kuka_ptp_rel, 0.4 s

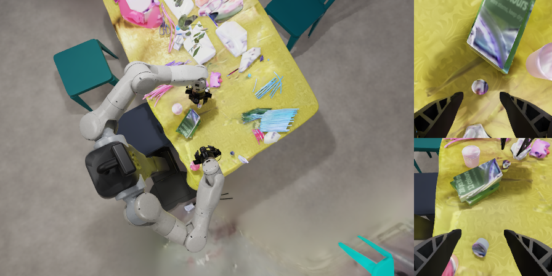R joints -52 -33 50 -117 12 47 69, 351 -96 158, 6 54 -84, 100 -8 2, 61. L joints 157 76 -106 -67 -56 -31 -51, 470 173 84, -17 -19 -97, -77 64 1, 51. Camera 324 -162 1429, 6 9 -99, 87 -49 1

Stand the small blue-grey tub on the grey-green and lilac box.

R: PTP_REL {A1 -19.05, A2 -0.19, A3 10.07, A4 -4.33, A5 6.90, A6 -1.94, A7 -18.26}
R: GRIP(61.8)
L: GRIP(49.7)
